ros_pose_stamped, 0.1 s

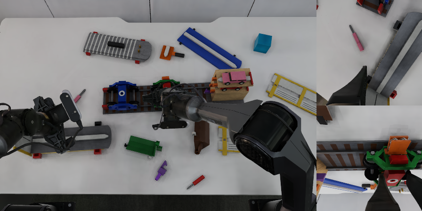R 369 -29 67, 52 2 -86, -4 100 0, 40. L 251 286 128, 29 -5 -95, -85 -48 -24, 99. Camera 11 5 845, 38 0 -92, -2 -100 -1
right_pose: {position: {x: 0.3693, y: -0.0294, z: 0.0674}, orientation: {x: -0.019, y: 0.963, z: 0.003, w: 0.267}}
right_gripper: {position: 0.0402}
left_pose: {position: {x: 0.2507, y: 0.2864, z: 0.1282}, orientation: {x: -0.848, y: 0.508, z: -0.140, w: 0.055}}
left_gripper: {position: 0.0986}

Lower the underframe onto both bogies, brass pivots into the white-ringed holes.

right_pose: {position: {x: 0.3573, y: -0.0380, z: 0.0942}, orientation: {x: 0.022, y: 0.964, z: 0.018, w: 0.265}}
left_pose: {position: {x: 0.2431, y: 0.2985, z: 0.0948}, orientation: {x: -0.778, y: 0.625, z: -0.049, w: 0.029}}
left_gripper: {position: 0.0988}
